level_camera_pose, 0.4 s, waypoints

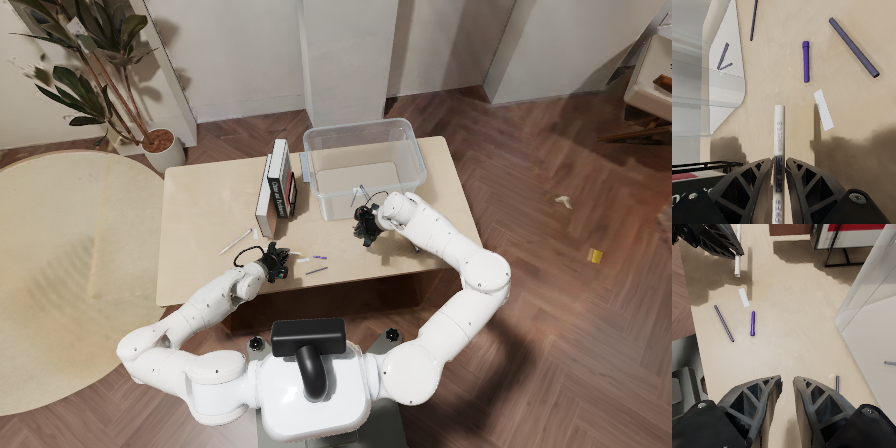R 61 1201 616, -50 85 16, 22 -6 97, 16. L -182 1296 582, 44 61 66, -10 76 -64, 9. Camera 1360, 0 88 47, 100 0 0
R515800404450585516522494597016 L455824396544561566490576436009

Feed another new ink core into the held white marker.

R500820393449586491481499598015 L455824396544561566490576436000
